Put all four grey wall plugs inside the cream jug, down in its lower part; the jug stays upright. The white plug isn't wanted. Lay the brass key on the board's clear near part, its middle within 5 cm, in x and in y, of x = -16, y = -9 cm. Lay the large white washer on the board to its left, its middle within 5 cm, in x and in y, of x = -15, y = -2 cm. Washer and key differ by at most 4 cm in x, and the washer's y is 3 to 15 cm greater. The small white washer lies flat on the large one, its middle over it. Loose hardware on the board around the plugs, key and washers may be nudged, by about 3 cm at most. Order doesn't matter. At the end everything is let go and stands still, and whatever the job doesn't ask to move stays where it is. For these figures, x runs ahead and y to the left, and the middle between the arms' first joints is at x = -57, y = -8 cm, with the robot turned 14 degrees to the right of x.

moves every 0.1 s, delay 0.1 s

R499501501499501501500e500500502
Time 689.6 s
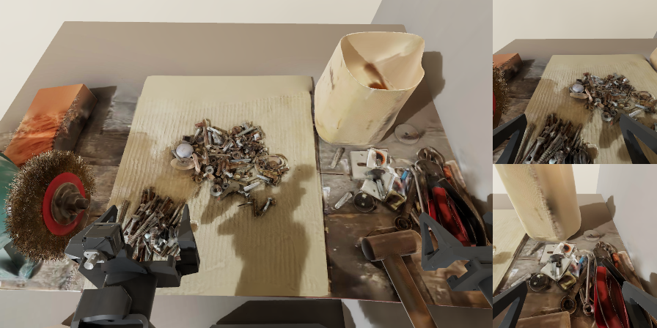C565 R581598271498539592600501502099e595606155 L467592272497533594600502503099e459606155

R498507505496502502500e498501507
R493513510493503503500e497501516
R489517517491505505500e495501526
R483523519487506507500e493500533
R477526520484507508500e490499538
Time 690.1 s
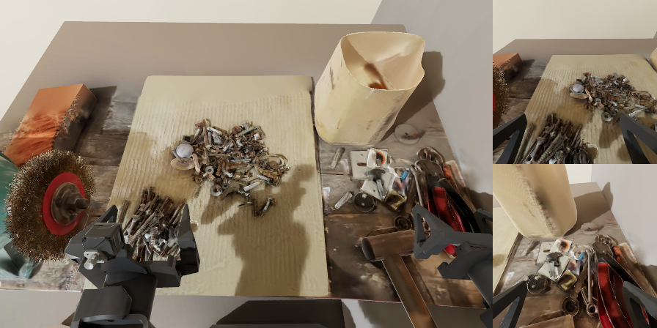C565 R581602275503548588599507493099e594606162 L467592272497533594600502503099e459606155

R472526520483508509500e489497543
R468525518483508508500e489495545
R466523516482507507500e488492546
R465520513482507507500e487490546
R465515511483508507500e487487546
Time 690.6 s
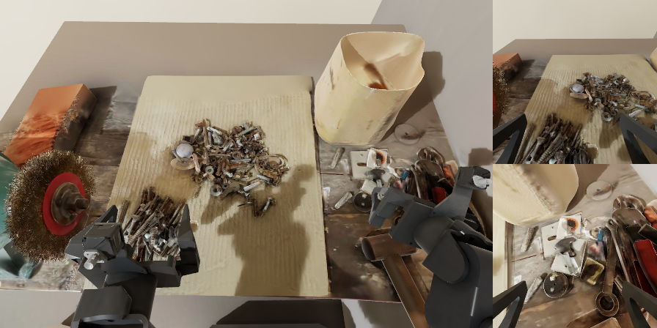C565 R569613282508573568594517471099e590604182 L467592272497533594600502503099e459606155

R466512507484508506500e488485544
R468508505486508504500e488484541
R471505504488507503500e488484536
R474503504490506503500e489484531
R479501503492505503500e491486525
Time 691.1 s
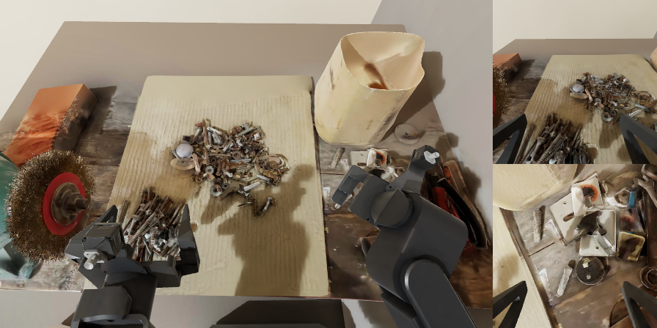C565 R556616284508588547585518451099e586597202 L467592272497533594600502503099e459606155

R484501502494504501500e493489518
R490501501497502500500e494494511
R493502500e496498504
R496503499
R497502499
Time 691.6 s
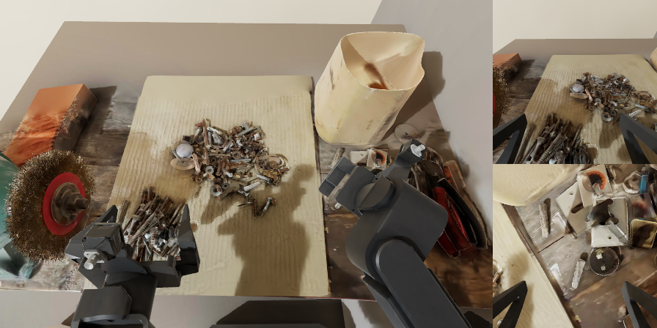C565 R551615285509590542582517445099e583593208 L467592272497533594600502503099e459606155

R497502499
R497502499
R497502500
R497501500
hold
hold
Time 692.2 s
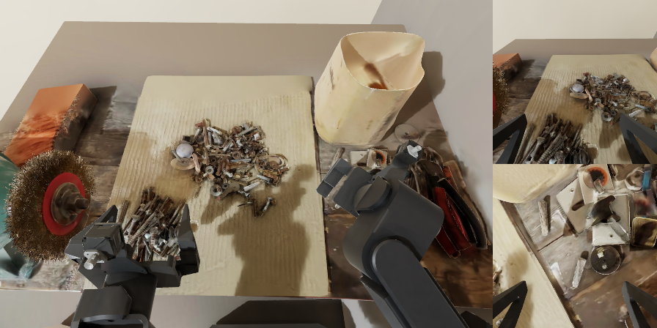C565 R551616285509591541582516445099e583593208 L467592272497533594600502503099e459606155

hold
R500504501500500500495
R500509501500500500495
R500513499499500501492
R500515497498501501492
R503518496498501500492e504502497
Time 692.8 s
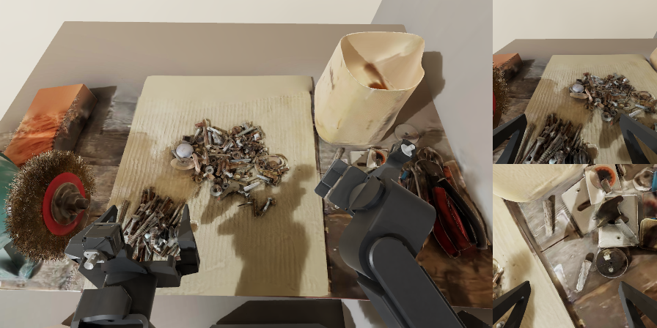C565 R550618286509590542583517447090e582593208 L467592272497533594600502503099e459606155

R502521494498501500492e505502496
R506518495499500498492
R507517495498501499492
R507516493498501500492
R506516493498501500492
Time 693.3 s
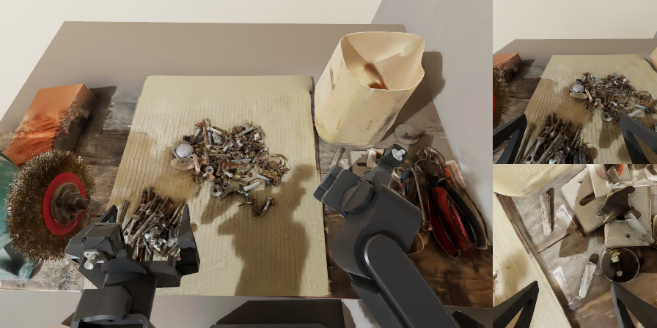C565 R548622287508590542583518447074e581593208 L467592272497533594600502503099e459606155

R507514494498501500492e506502496
R505513494498501500492e507500498
R507509497499501498492
R509508497499501498492
R511508497499501498492
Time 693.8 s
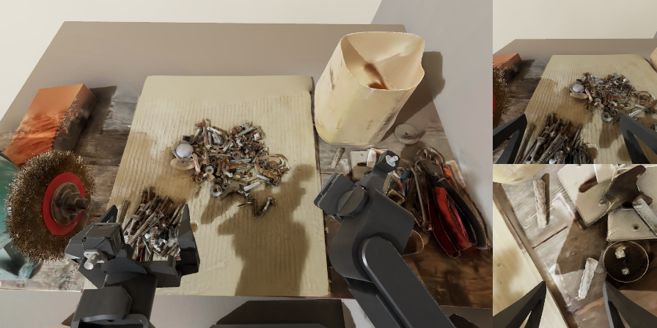C565 R547626285507591541582518446057e581593207 L467592272497533594600502503099e459606155

R510508497499501499492
R509509498499501499492
R510508497499501499492
R508508496498501499492
R508508496498501499492
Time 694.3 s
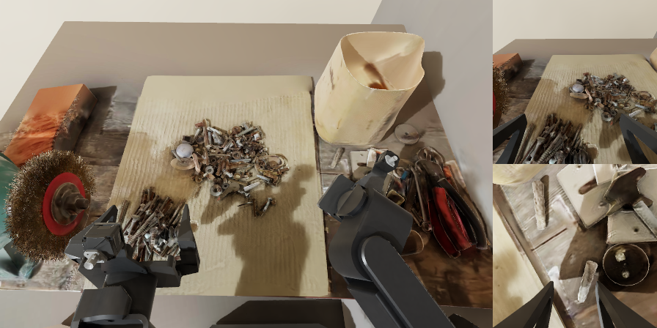C565 R548626286507591542583518447041e582593207 L467592272497533594600502503099e459606155

R508507496499501499492
R508507497499501499492
R508507496499501499492
R507507496499501499492
R506506496499500500492
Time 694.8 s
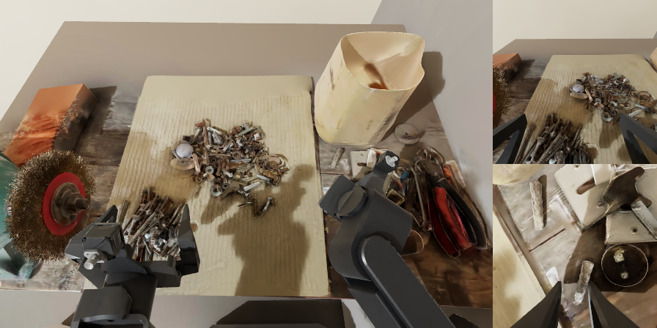C565 R548627286508591542582517446024e582594207 L467592272497533594600502503099e459606155

R505506496499500500492
R504505496499501500494
R503505496
R502505497
R502505497
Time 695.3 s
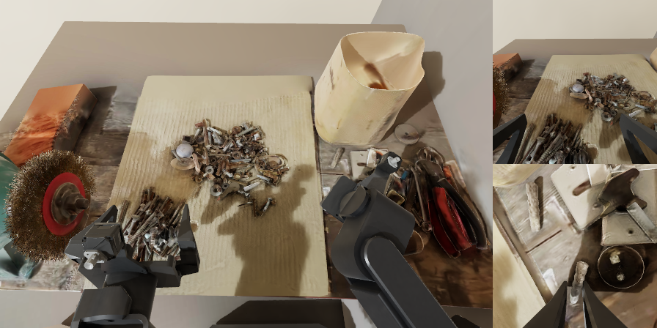C565 R549627286508591542582518446016e582594207 L467592272497533594600502503099e459606155

R502505497
R502505497499500500495
R502505497499500500495
R502505497499500500495
R501504497499500500495
R501504497498500500495
R502504497499500500495
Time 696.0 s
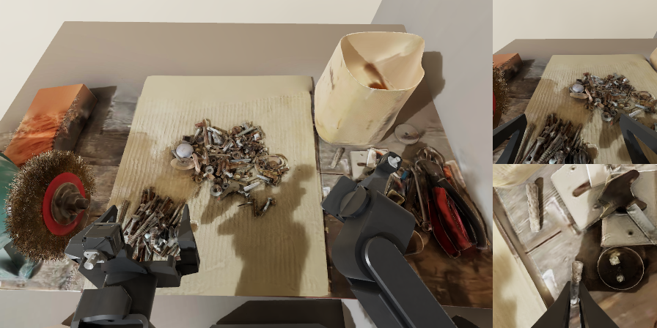C565 R549627286508590542583518446008e582594207 L467592272497533594600502503099e459606155

R502504497499500499495
R502504497499501500495
R502504497499500500506
R501504497
R502504497
R502504497
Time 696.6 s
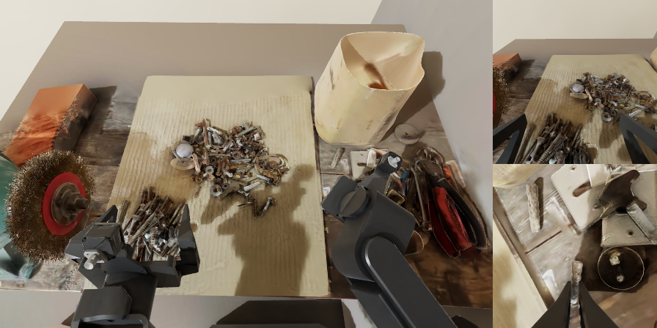C565 R549627286508590542583518446008e583594207 L467592272497533594600502503099e459606155

R502504497
R502504497
R502504497
R502504497
R502504497
R502504497
R502504497
R502504497
R502504497
R502499497
R502493497
R502484498
R501475502
R499469508507499496500
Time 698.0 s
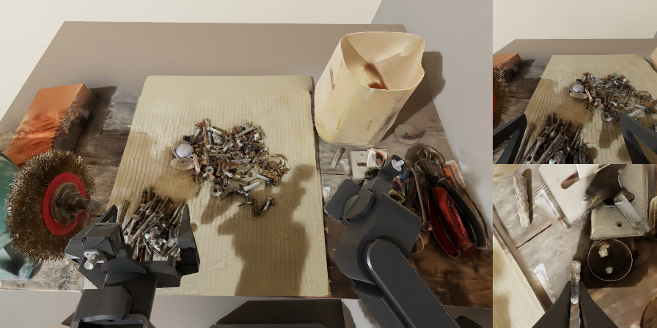C565 R550627282508593537582515444007e584593207 L467592272497533594600502503099e459606155

R498465514514499493500
R492455518516495492500
R491448520516493492500
R491439528514490494500
R491433534510489497500
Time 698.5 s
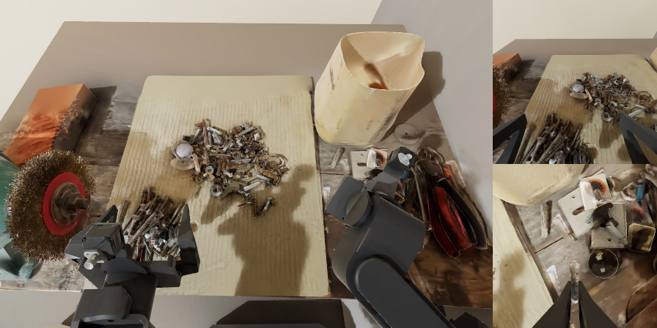C565 R550615285518585550586511450007e587590211 L467592272497533594600502503099e459606155

R492431537508488498500
R492431537507488499500
R491435533505488500500
R492436532505488499500
R496439537503487499500
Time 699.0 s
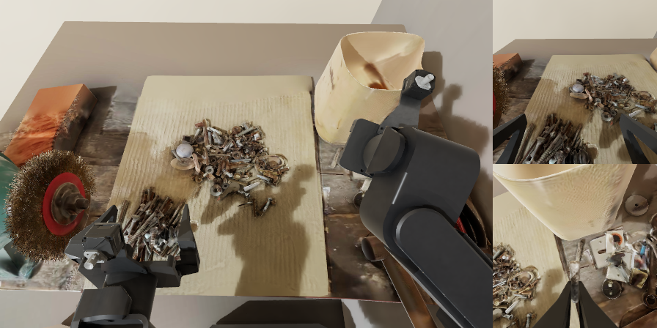C565 R547591299509583555595510470007e591576225 L467592272497533594600502503099e459606155

R501443541500488500500
R511457542496492499500
R516468541493493499500e510449528
R513480528495496499500e510459520
R521481531496497495500
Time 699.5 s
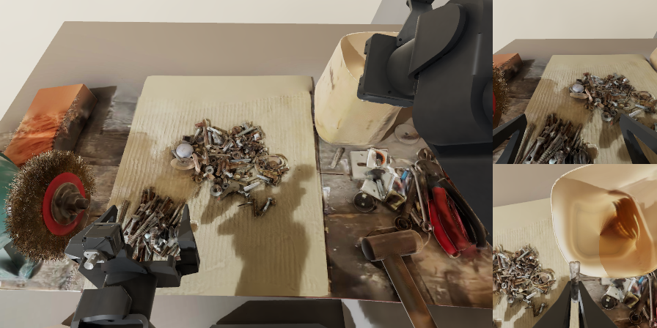C565 R547575315496588547599510490007e593559237 L467592272497533594600502503099e459606155

R514486532491493497500
R512487526494498497500
R508484527495497498500e491457516
R499488528494492498500e484453517
R509485529495496494500
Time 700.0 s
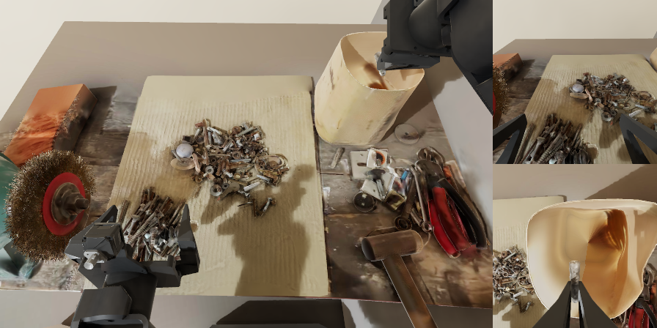C565 R555576326495594532600505499007e594544243 L467592272497533594600502503099e459606155

R503491520498498498500
R497501513
R494507508500498499500
R492502508
R491497508502498499500
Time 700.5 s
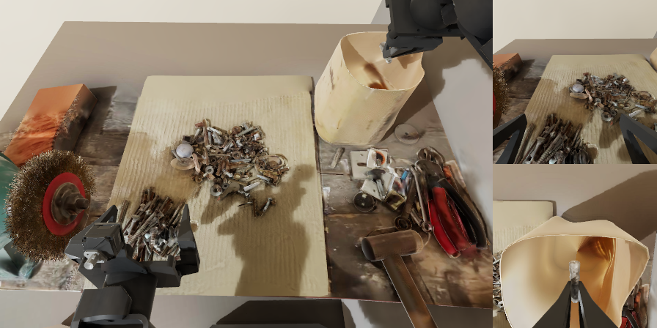C565 R559579333498596528600501502007e589534247 L467592272497533594600502503099e459606155

R491491509503497499500
R491488509503497500500
R490488509503498500500
R490489509503498500500e487481504
R489488508502498500500e488482504
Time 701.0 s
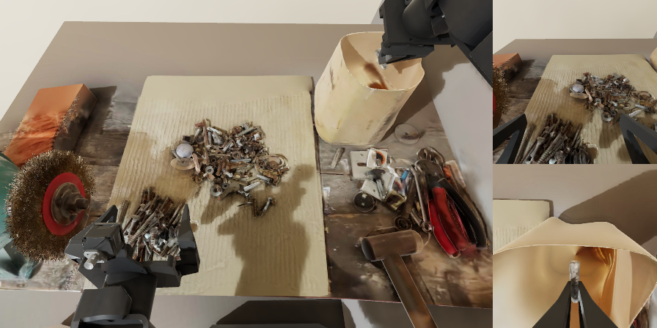C565 R559583335497596527600502503007e586533248 L467592272497533594600502503099e459606155

R495484508503498495500
R488483506503499501500
R487483505503498501500
R488483505503497501500
R488483505503497501500
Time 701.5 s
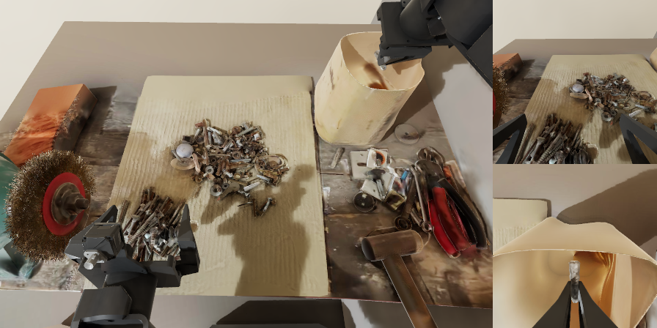C565 R561584336500596527600499504007e584530248 L467592272497533594600502503099e459606155

R489485505503498500500
R491489504
R494495502
hold
hold
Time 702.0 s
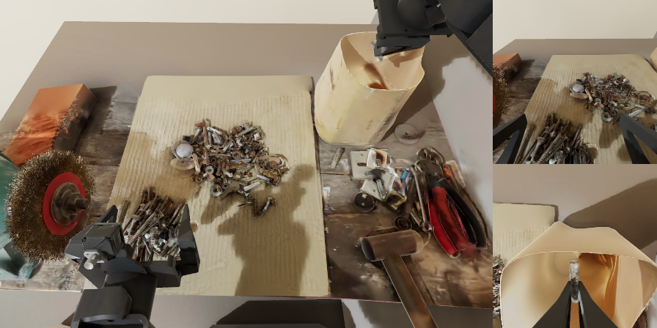C565 R558580337499596529600500505007e582529248 L467592272497533594600502503099e459606155

hold
R500509499502500500500
R499518499504500500500
R499529500506499500500
R508538501505501500500
R511534504505502500500
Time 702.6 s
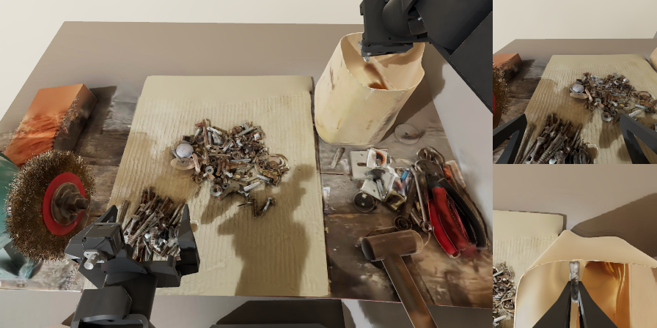C565 R553584339497592538600500508007e583533248 L467592272497533594600502503099e459606155

R509526507505502500500
R508526504504502499500
R506528500503502499500
R501528497502501500500
R501525495500501500500
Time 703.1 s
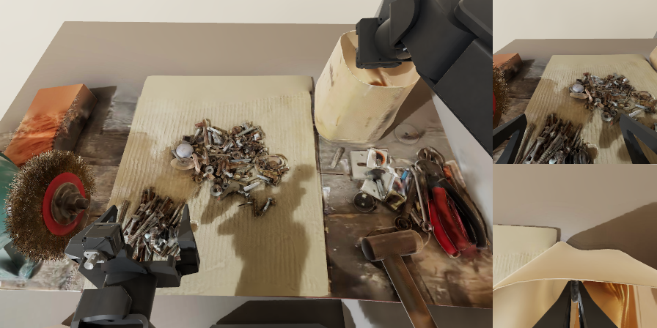C565 R555591343497586550600500507007e583537247 L467592272497533594600502503099e459606155

R502521495500501500500
R502519496501501500500
R502520496
R502519496500501500500
R503516497501501500500
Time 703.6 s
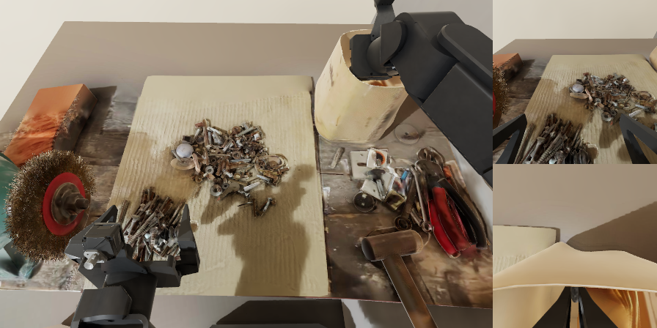C565 R555596344496584554600500506007e583541246 L467592272497533594600502503099e459606155

R502516495
R503516493
R503510496
R503507497
R504507497
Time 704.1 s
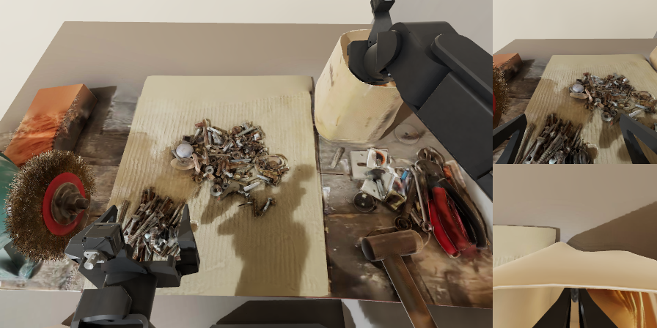C565 R555599343496583555600500506007e583543246 L467592272497533594600502503099e459606155

R504507497
R503507497
R502506498
R501502499
hold
hold
